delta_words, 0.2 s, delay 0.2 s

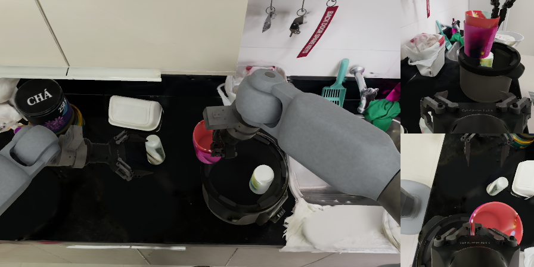R 42 768 372, -27 96 9, -17 -14 98, 8. L -127 845 400, 85 50 18, 21 -1 -98, 101. Camera 1308, 1 87 49, 100 -2 0

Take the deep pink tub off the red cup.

R left 52 down 6 near 10 ccw 3 close 8 L left 9 down 13 near 3 tipaway 1 cw 5 tipright 5 open 1
